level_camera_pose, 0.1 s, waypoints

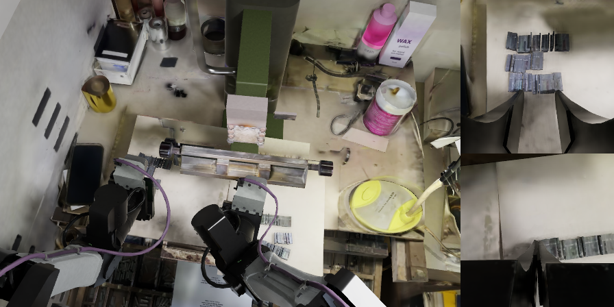R 48 880 275, 20 55 81, 97 0 -23, 0. L -180 881 332, 20 46 86, 97 -1 -22, 37. Camera 901, 2 90 43, 100 -2 0
R512720319520555581597500477000 L455720333520546586597499478037

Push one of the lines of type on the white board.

R511716317519556581597499477000 L453716330518549586598501479038
